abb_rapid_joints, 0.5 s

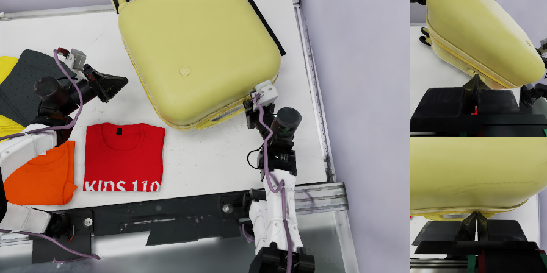R joints -16 56 24 7 -31 -13, 310 -306 126, 88 29 -36, 31 -95 -1, 0. L joints -19 103 49 44 35 -27, 408 54 149, 58 -80 -14, -64 -56 52, 0. Camera 66 -159 885, 20 -2 -98, -10 -100 0
T_ROB_R: MoveAbsJ [-15.9,56.4,23.8,7.0,-31.2,-13.2], vmax, fine, tool0;
T_ROB_R: g_MoveTo 0.0;
T_ROB_L: MoveAbsJ [-18.7,102.7,49.1,44.0,35.4,-26.6], vmax, fine, tool0;
T_ROB_L: g_MoveTo 0.0;

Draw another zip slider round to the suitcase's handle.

T_ROB_R: MoveAbsJ [-10.3,51.9,20.8,7.8,-25.0,-9.6], vmax, fine, tool0;
T_ROB_L: MoveAbsJ [-9.8,115.9,62.3,36.4,47.5,-43.3], vmax, fine, tool0;
